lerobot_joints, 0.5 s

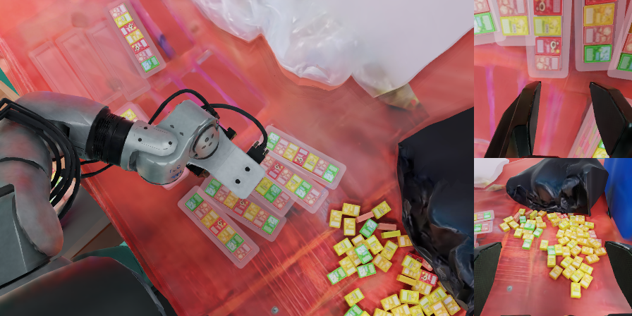R joints 46 -16 12 -47 4 1 6, 166 -139 171, 93 18 -32, 19 -98 2, 82. L joints -30 50 -39 -21 22 69 -65, 220 173 49, 9 -10 -99, -93 -36 -5, 39. Camera 165 7 933, 10 17 -98, 87 -50 0
{"right_j1.pos": 45.9, "right_j2.pos": -15.9, "right_j3.pos": 11.9, "right_j4.pos": -46.7, "right_j5.pos": 3.6, "right_j6.pos": 0.6, "right_j7.pos": 5.5, "right_grip.pos": 100, "left_j1.pos": -29.8, "left_j2.pos": 50.1, "left_j3.pos": -39.0, "left_j4.pos": -21.3, "left_j5.pos": 22.0, "left_j6.pos": 69.0, "left_j7.pos": -64.6, "left_grip.pos": 48}

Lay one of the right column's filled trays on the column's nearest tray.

{"right_j1.pos": 45.9, "right_j2.pos": -15.9, "right_j3.pos": 11.9, "right_j4.pos": -46.7, "right_j5.pos": 3.6, "right_j6.pos": 0.6, "right_j7.pos": 5.5, "right_grip.pos": 100, "left_j1.pos": -27.7, "left_j2.pos": 38.4, "left_j3.pos": -35.7, "left_j4.pos": -24.0, "left_j5.pos": 21.4, "left_j6.pos": 74.4, "left_j7.pos": -60.2, "left_grip.pos": 48}
